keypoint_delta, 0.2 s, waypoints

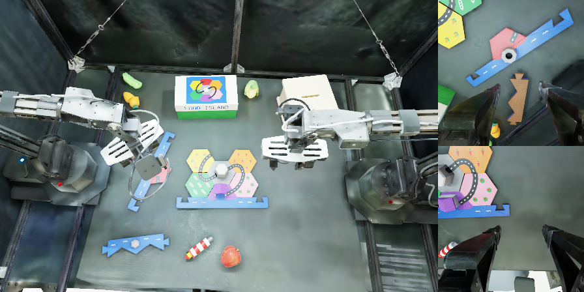R 182 715 263, -1 100 0, 100 1 -3, 50. L -202 732 301, 0 100 0, -81 0 -59, 46. Camera 890, 1 91 41, 100 -1 0

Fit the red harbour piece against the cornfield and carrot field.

R500500500495500500504500500 L502526507505501488495501512
